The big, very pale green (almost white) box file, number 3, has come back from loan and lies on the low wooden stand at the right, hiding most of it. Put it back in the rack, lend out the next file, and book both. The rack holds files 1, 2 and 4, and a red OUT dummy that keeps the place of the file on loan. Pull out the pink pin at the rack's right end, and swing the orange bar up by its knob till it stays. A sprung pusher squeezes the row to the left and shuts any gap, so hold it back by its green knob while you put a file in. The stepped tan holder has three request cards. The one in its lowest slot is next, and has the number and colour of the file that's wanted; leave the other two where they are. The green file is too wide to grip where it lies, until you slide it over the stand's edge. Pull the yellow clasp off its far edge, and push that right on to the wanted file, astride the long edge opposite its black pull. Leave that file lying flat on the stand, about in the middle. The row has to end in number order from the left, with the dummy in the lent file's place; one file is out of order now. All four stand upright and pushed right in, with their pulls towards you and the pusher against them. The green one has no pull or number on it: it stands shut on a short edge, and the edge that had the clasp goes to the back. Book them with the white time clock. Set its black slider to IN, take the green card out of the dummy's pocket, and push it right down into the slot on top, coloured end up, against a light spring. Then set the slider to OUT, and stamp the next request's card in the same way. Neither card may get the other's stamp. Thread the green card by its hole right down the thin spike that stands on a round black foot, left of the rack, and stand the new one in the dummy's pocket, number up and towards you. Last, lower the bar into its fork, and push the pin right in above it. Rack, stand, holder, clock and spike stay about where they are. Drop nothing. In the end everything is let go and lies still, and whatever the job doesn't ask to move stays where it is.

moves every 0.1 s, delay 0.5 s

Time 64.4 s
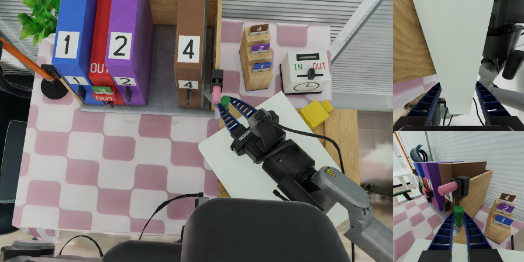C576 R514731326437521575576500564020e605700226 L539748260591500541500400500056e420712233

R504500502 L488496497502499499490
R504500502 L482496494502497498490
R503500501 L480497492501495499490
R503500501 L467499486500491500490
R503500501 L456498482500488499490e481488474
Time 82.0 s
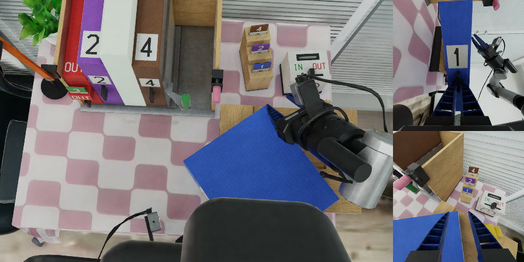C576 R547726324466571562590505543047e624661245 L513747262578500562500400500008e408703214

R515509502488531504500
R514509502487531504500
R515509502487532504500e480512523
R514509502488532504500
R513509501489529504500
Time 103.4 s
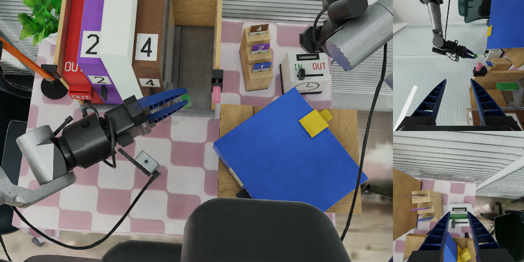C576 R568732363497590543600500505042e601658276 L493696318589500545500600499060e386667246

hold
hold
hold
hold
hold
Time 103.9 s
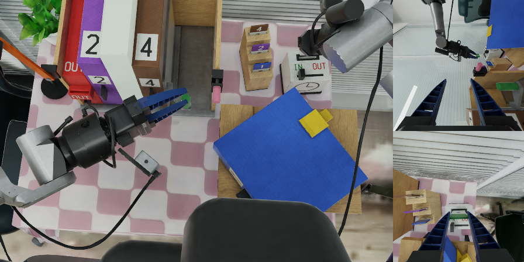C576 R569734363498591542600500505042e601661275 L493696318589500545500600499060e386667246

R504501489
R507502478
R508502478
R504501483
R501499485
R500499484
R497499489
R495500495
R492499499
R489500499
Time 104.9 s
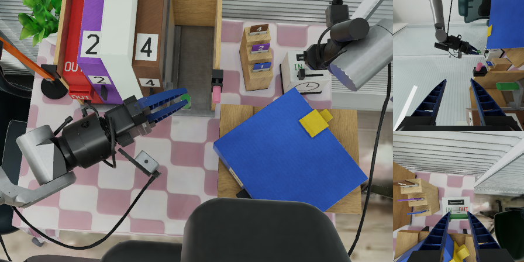C576 R572735353498591542600500504042e607660271 L493696318589500545500600499060e386667246

R491499500
R494499500
R500499501
R505499501
R505498508
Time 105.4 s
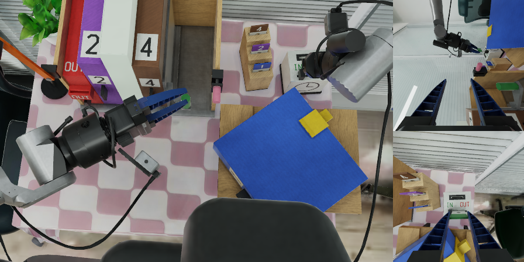C576 R570735350499591542600500504042e609660269 L493696318589500545500600499060e386667246

R503498514
R498497517
R496497517
R496497522
R494497527
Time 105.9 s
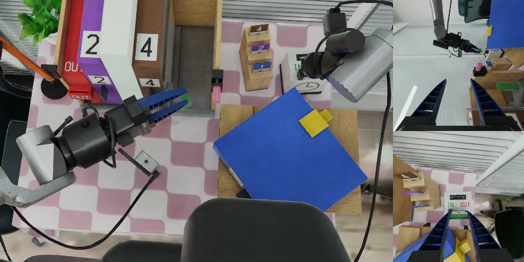C576 R571736351498591542600500505042e608660270 L493696318589500545500600499060e386667246

R496497518
R498498506e495504503
Re499504499
hold
hold
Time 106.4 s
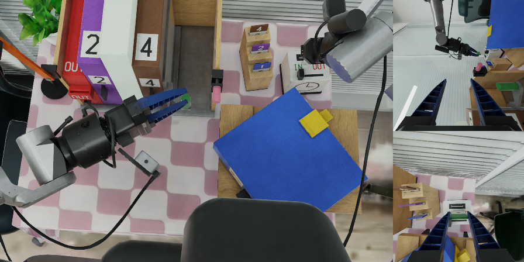C576 R570735360498591542600500505042e603661274 L493696318589500545500600499060e386667246

hold
R499501500499499500500
R499503501497499500500
R500504501
R500503501
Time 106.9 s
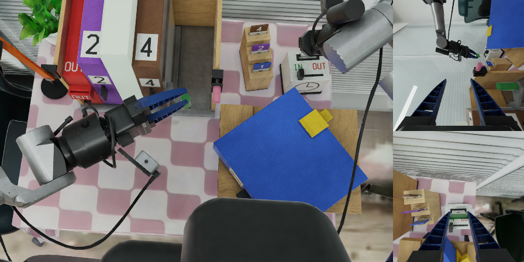C576 R569735363498591542600500504042e600662276 L493696318589500545500600499060e386667246

R500504500
R501505500
R502505499
R502506499
R501504499
hold
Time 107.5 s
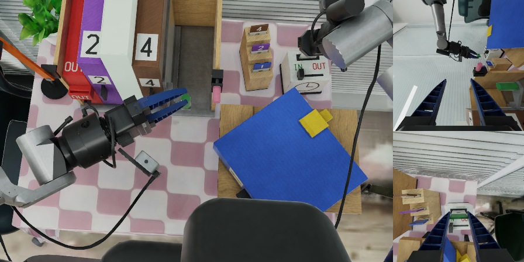C576 R569736363498592540600500505042e598663277 L493696318589500545500600499060e386667246

hold
hold
R500504500
R500508500
R500510500
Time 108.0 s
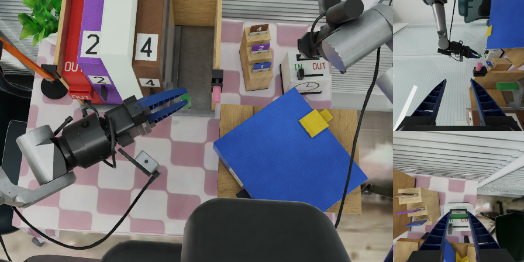C576 R569738362498592540600500505042e598664277 L493696318589500545500600499060e386667246

R500511501
R500510501
R500509500
R500508499
R500508498
R500505498
R500503498
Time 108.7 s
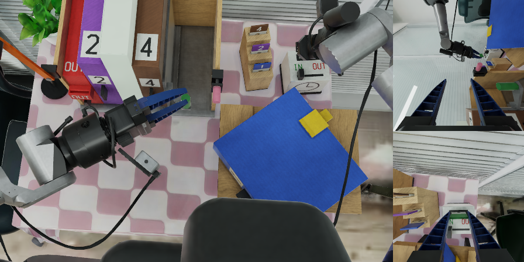C576 R569742363498592540600500505042e597665277 L493696318589500545500600499060e386667246

R500503498
R500503498
R500503498
R500503498
R500503498
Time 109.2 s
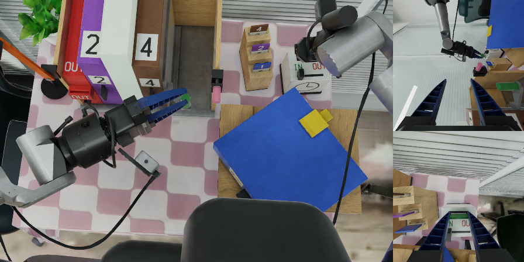C576 R569744363498592540600500505042e597666277 L493696318589500545500600499060e386667246

R500503498
R500503498
R500503498
R500503498
R500503498
R500503498
R500491500
R500479502
R500470503
R500468504
R499471503
R498474501
R494473496501501502500
R492468492502502503500
R485466485507504508500
R480468478510507513500
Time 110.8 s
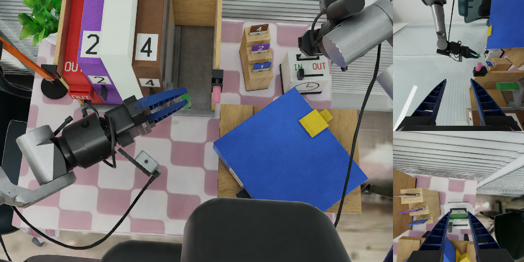C576 R569734363498592539600500505042e599661277 L493696318589500545500600499060e386667246

R475470466512509519500e537504457
R470467460515511522500e538505449
R465468458514510526500
R460471458513508529500
R460477464510504532500
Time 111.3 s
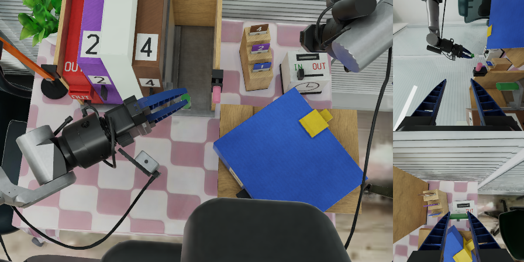C576 R564721357492589544600509499042e606657272 L493696318589500545500600499060e386667246

R457483466507499533500
R461489474505497534500
R459492477503494535500
R461495481502494535500
R462496484502493534500
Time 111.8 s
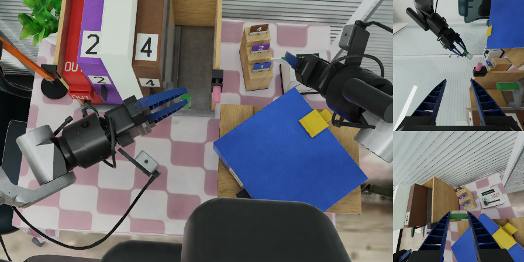C576 R544703336459562567577563489042e623660247 L493696318589500545500600499060e386667246

R466499486501494530500
R471499489502494525500
R481500493501496514500
R494502499
R500498502
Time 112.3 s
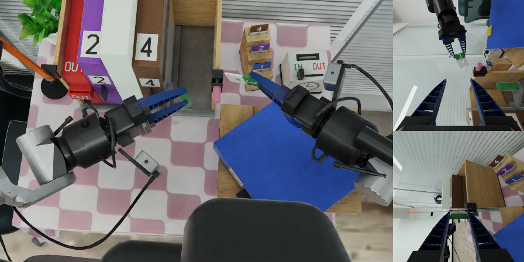C576 R522696324424518563522598499042e625669235 L493696318589500545500600499060e386667246

R500498502
R500498502
R500498502
R501498502
R501498501
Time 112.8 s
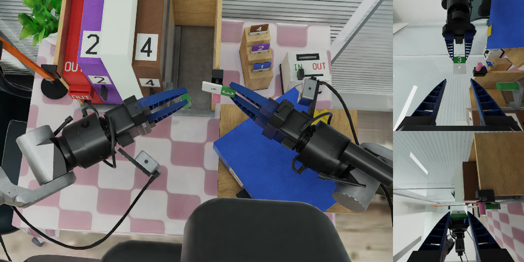C576 R515696320419500559500600500042e622671241 L493696318589500545500600499060e386667246

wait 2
L507500503
L515501506
L518500508
L519500508
L519501508
L518501508
L510500505500500501494
L503500502500500501494
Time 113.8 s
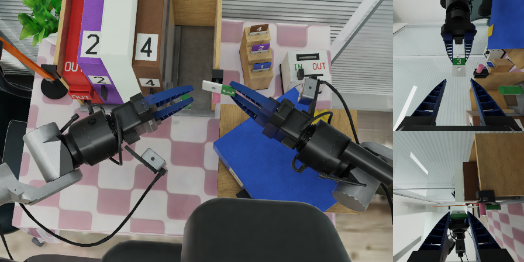C576 R515696321419500559500600500042e622671241 L497696319589500545501600499060e388670248

L500500500500500500487
L500500500500500500487
L500500500500500500487
L500500500500500500487
L500501500500500500487
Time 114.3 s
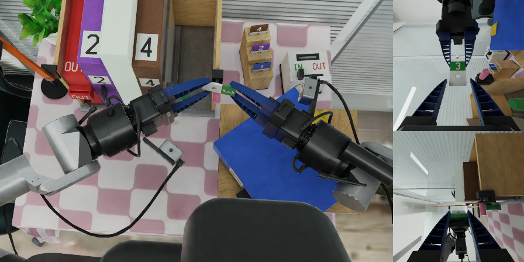C576 R515695321419500559500600500042e622671241 L504696323589500545500600499056e392677252

L500501500500500500494
L500501500500500500494
L500500500500500500494
L500500500500500501504
hold
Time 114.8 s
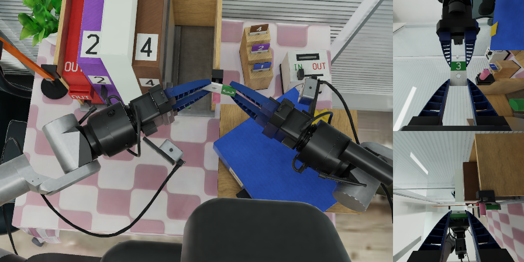C576 R515696321419500559500600500042e622671241 L504696323589500545500600499041e392677252

hold
R499500500500500500518
R499500500500500500518
R500501500500500500512
R500502500
R500502500
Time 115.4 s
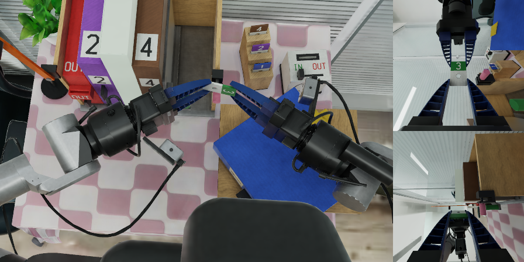C576 R515696321419500559500600500042e622671241 L504696323589500545500600499041e392676252

R500502500
R500502500
R500502500
R500502500
R513502492 L485501494499499499500
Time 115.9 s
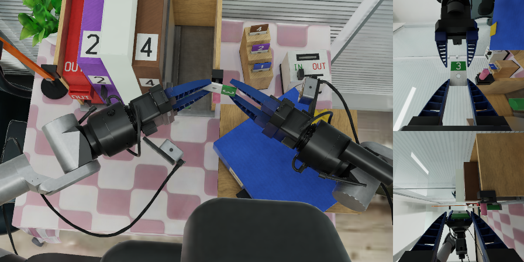C576 R515695321419500559500600500059e623668240 L504696323589501545499600499041e391675250

R525502483499500498500 L471502488498498498500
R533507492498503486500 L464510489493494496500
R534509504497506476500 L463514491490490494500
R534505515498507470500 L454521491485485490500
R532505520497507467500 L446525491480481486500
R538505525497508464500e495525496 L442530491478479485500
R548505532498511459500e496506521 L441530490478478484500e498497453
R546509533498507459496 L440531491477478484500e500495457
R535513529496501463500 L439531493477478484500
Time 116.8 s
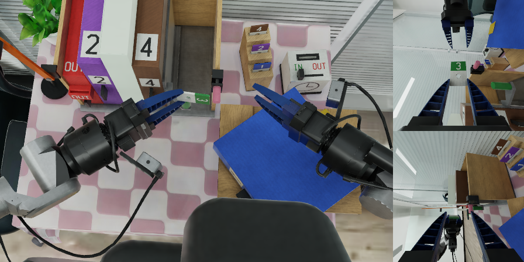C576 R528698320425519563523597498059e627658235 L489699318584498555509599490041e386672239

R531528526493496466490 L439531497477477483500
R528538525491492469492 L440532499476477483500
R525547521488489473487 L442532503476477483500
R523551519486488475489 L444532506476478483500e502494483
R521548516487490479487 L446531511476478482500e501496490
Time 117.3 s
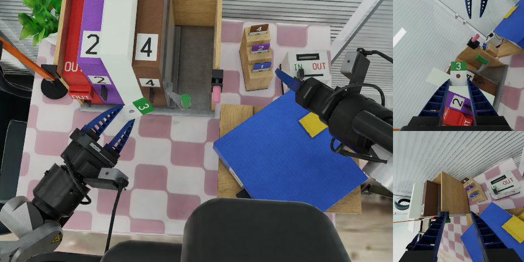C576 R546706332459563566577563488057e625663240 L459713313557503582546581465041e385670218

R517542514489491482492 L445530515477477483500
R511523508494495490500 L450530519478479484500
R503506503 L453529524478480484500
R501499501 L464526533482484487500
L472523541486488490500
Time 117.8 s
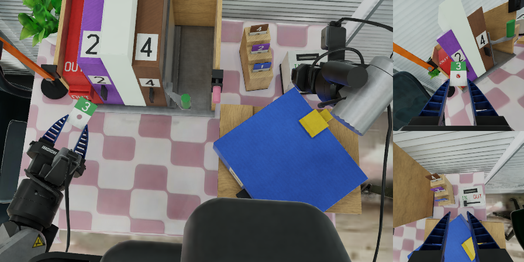C576 R560729342490587549599512499038e614665261 L428730314524529593584541465041e385664210

L487517546491493495500
L497511550496497499500
L505509547
L504508545
L503505526
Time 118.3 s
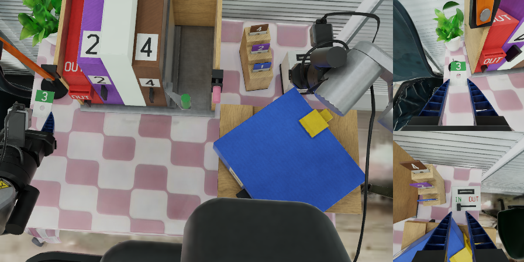C576 R563737345498591542600500506032e608667268 L403748326505561579600501493041e382660227

L502501509
L500502499
hold
hold
hold
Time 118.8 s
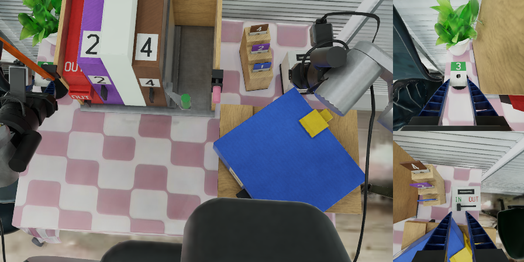C576 R563737345498591542600500505032e608667268 L402753348504563577600500495041e385665244

hold
R501510505 L499505500499500500500
R501520510 L499509500
R499526511500500500495 L500508501
R499527510500501500495 L500507501
R500516505499501500487 L500507501
R500506500499500500487 L500507500
R499501500500499500487 L500507500
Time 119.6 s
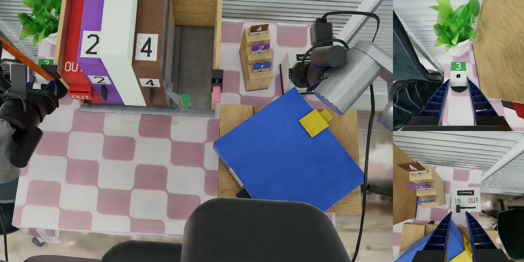C576 R564739347498591542600500505032e607667268 L402754347504564577600500495041e386666245

R499500500500499500490 L500508500
R506500500500500500492 L500513500
R514500500500500500494 L500518500
R520500501500500500495 L500520499
R520500501500501500495 L500518500
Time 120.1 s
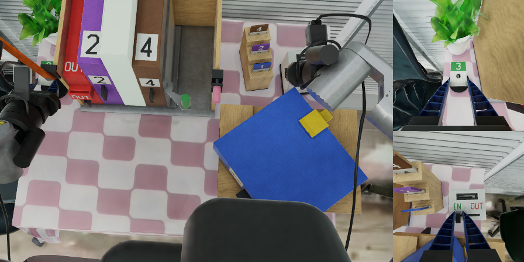C576 R564747350498591542600500505016e604671270 L402758348504564577600500495041e387670246

R520500501501501500504 L499517500
R520500500 L499516500
R521500500 L499510500
R520500500 L500503500
R513500500 L499499501500500500517
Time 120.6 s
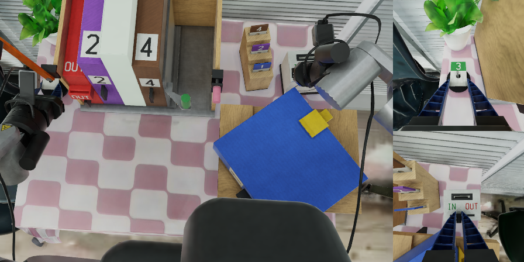C576 R568747350498591542600500506012e606670268 L402766347504564577600500495041e389676246

R506500500 L500499501500500500517
R505501500 L500499501500500500511
R505501500
R504500500
R504500500
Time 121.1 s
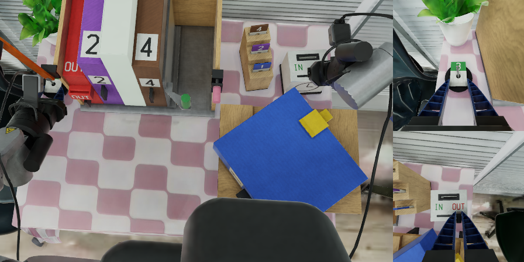C576 R576747351497591542600500506012e609669265 L402771347504564577600499495044e391681246

R505501500
R505501500500501499516
R504500500500501499516
R502500500500500500510
hold
hold
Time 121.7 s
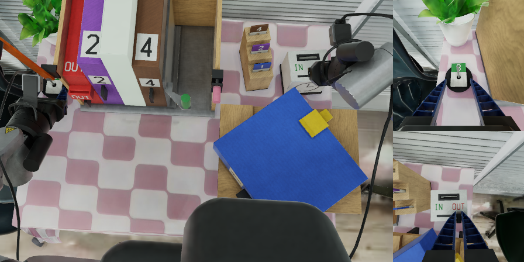C576 R577747351497591542600501506012e609669265 L402771348504564577600499495058e391681246

hold
hold
R498486497 L499489485
R497471495 L497478470
R484470499501499500506 L496471456
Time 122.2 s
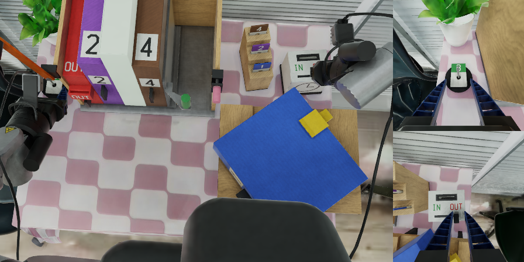C576 R578747351498591542600500505027e610668265 L402771348504564577600499495058e390678243

R470478502501498500506 L496467450
R452488504500496500513e481509518 L505465451502503504500
R441493506500495500510e473513523 L513465452504505507500
R434495506501495501515 L531469461508508510500
R437495506501495500511 L542473469511511513500
R449498505500495500510 L552476477512513514500
R464501506500497500506 L555479482513513516500
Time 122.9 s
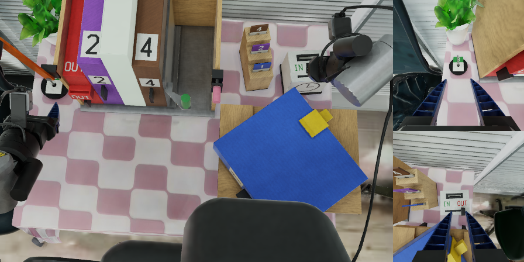C576 R569737349499591542600499506037e607666268 L403755328503563578600502494058e384667230

R481510507 L558479486514513515500
R489517508 L558477488515514515500
R497521508 L557475490516515515500
R499521507 L557475491516515515500
R500513503 L556473494517516515500
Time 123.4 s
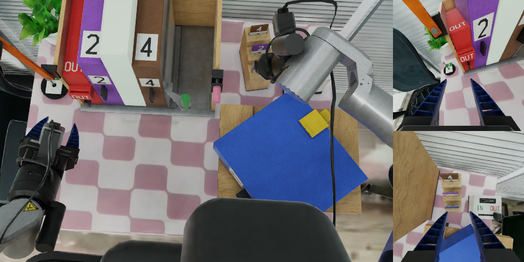C576 R543736351495591542599500512054e594670277 L422741315505549587593529478058e383664219

R499504500 L556471496517517515500
R498500500500499500494 L555469498518518516500
R498500500500499500494 L555467500518519516500
R498500500500500500487 L554466502519520517500
R498500500500500500487 L553463504519521516500e503508523
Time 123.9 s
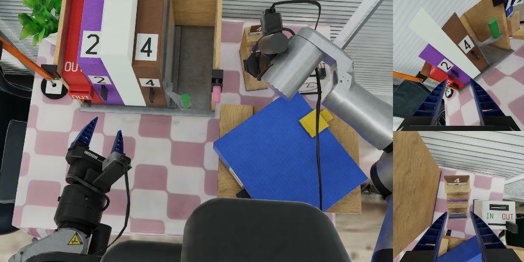C576 R540744355495591542599500513056e588673279 L451728311518527595570564468058e389680214

R499500500500500500487 L552463505519521516500e503505530
R500500500500500500487 L550461506520520515500
R500494500500500500494 L545465505518518514500
R500487501500500500494 L541470503516516513500
R500481502501500500494 L523482501509510507500
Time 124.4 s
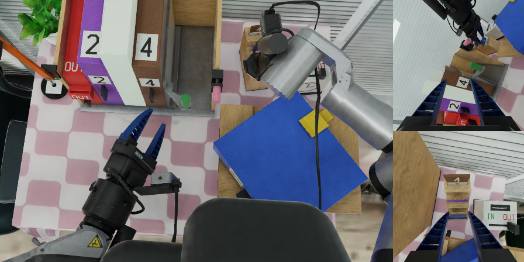C576 R539744355495591542599500513042e588674279 L483711312549507587527593477058e392687224

R499480502501500500504e501497501 L507493500502503501500
R499480502e500497501
R499480501
R501480501
R506481502
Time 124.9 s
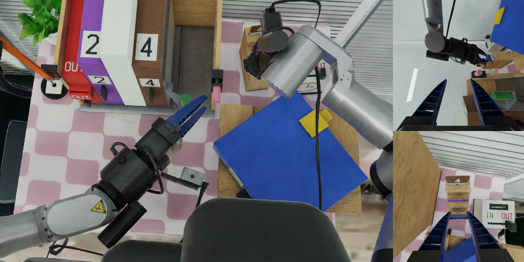C576 R539742354495591541599500513042e588673280 L502697315570501571500600499058e393686240

R517486502501501500500
R525490503501502500500
R539493503500504500500
R548494503500505500500
R549500507500505500500
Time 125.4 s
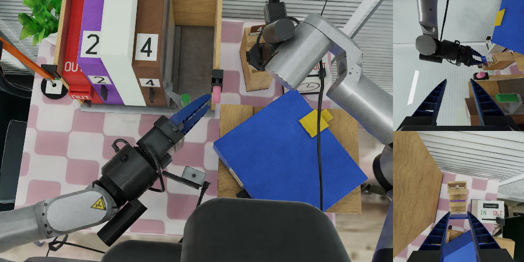C576 R540732355495591541599500513042e590670280 L503696315571501570500600499058e393686242

R544507510500504500500
R532515511
R523520512
R510514507
R502506501
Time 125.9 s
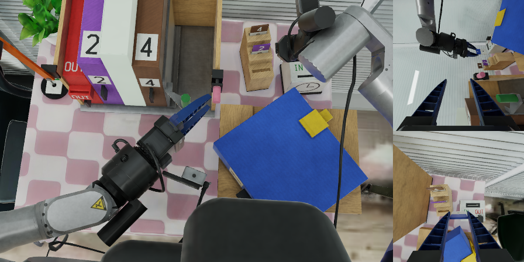C576 R557728357497591542600500508042e597667277 L503696315571501570500600499058e393686242

hold
hold
hold
R499503500
R499506500500498500500
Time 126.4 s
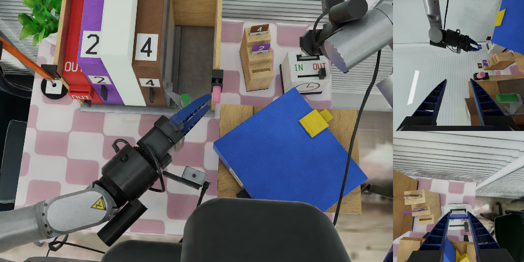C576 R570734363498591542600500505042e599668275 L503696315571501570500600499058e393686242

R500507499
R500506499
R500505499
R501505499
R502506499
R502506499
R501504499
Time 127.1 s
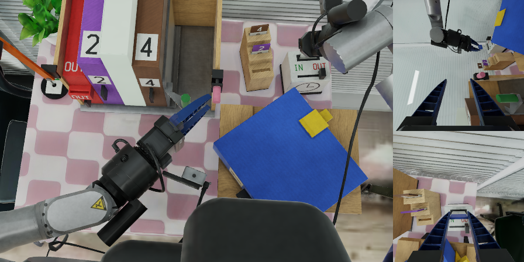C576 R569736363497591542600500507042e599669275 L503696315571501570500600499058e393686242

R501502499
hold
hold
R500504500
R499507500
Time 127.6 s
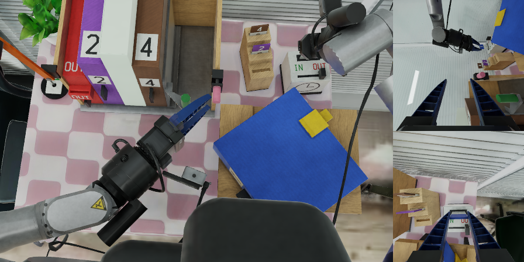C576 R570738362497591542600500507042e599669275 L503696315571501570500600499058e393686242

R499510500
R500511500
R500511500
R500510499
R500508498
R500508498
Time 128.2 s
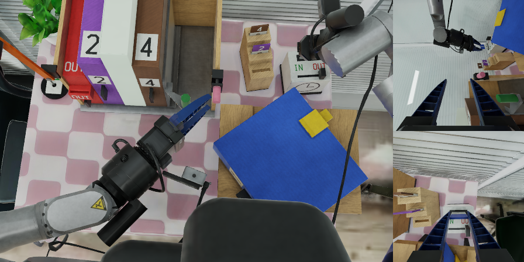C576 R569740363497591542600500507042e598670275 L503696315571501570500600499058e393686242

R500505498
R500504498
R500504498
R500504498
R500504497
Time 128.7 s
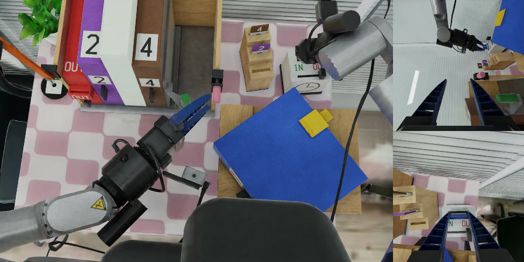C576 R569744363497590543600500507042e598672274 L503696315571501570500600499058e393686242

R500504497
R500504497
R500504497
R500504497
R500504497
R500504497
R500504497
R500504497
R500492500
R500480502
R500471503
R500469503
R499472502
R498475501
R495474496501501501500
R493470492502502502500
